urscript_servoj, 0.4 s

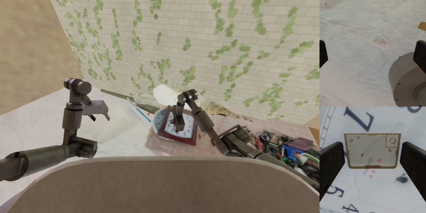R joints 144 -99 -117 -57 18 109 -66, 484 -108 60, 0 1 -100, 99 10 0, 58. L joints -119 -87 104 -109 -13 134 -22, 487 430 185, 4 -1 -100, 1 -100 1, 94. Torso joints 57. Base. Camera 57 3 815, 65 2 -76, 0 -100 -2
servoj([2.5115, -1.7252, -2.0483, -0.9943, 0.3204, 1.8965, -1.1589]) # right
rq_move(99) # right
servoj([-2.0803, -1.5155, 1.8201, -1.8991, -0.2332, 2.3327, -0.3757]) # left
rq_move(1) # left
set_torso([0.057])
set_base([0.000, 0.000, 0.0000])

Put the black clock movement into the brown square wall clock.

servoj([2.5105, -1.7236, -2.0483, -1.0006, 0.3202, 1.9075, -1.1589]) # right
rq_move(72) # right
set_base([0.000, 0.000, -0.0003])
